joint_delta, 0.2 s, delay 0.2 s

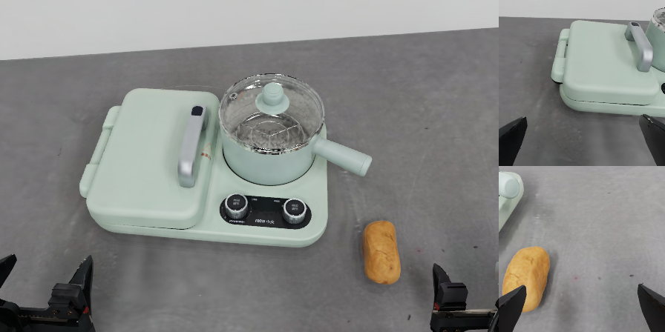R joints 21 29 14 -14 18 14, 251 -276 111, 86 -3 -51, -5 -100 -3, 87. L joints -21 39 22 -5 -7 -10, 281 223 162, 89 -19 -41, -16 -98 11, 87. Camera 73 16 607, 59 -5 -81, -9 -100 0

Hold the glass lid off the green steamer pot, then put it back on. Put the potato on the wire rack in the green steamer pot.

R560625592439543583500 L449642644476487513494
